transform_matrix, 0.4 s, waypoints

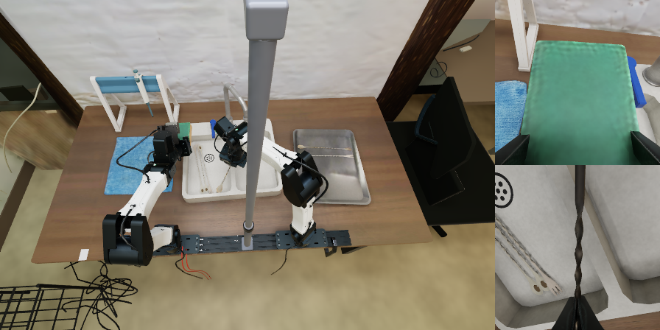R 287 15 147, 10 19 -98, -40 -89 -21, 4. L 375 210 204, 86 -10 -50, -2 -99 16, 57. Camera -183 -19 999, 48 -3 -88, -5 -100 1
right matrix: 0.912 -0.397 0.100 0.287 -0.409 -0.893 0.186 0.015 0.016 -0.210 -0.977 0.147; gripper: 0.004
left matrix: 0.511 -0.024 0.859 0.375 0.122 -0.987 -0.100 0.210 0.851 0.156 -0.502 0.204; gripper: 0.057

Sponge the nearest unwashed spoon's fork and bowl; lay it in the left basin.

right matrix: 0.975 0.200 -0.101 0.348 0.224 -0.895 0.386 0.126 -0.013 -0.399 -0.917 0.140; gripper: 0.000
left matrix: 0.504 0.055 0.862 0.374 0.163 -0.986 -0.032 0.299 0.848 0.157 -0.506 0.203; gripper: 0.016
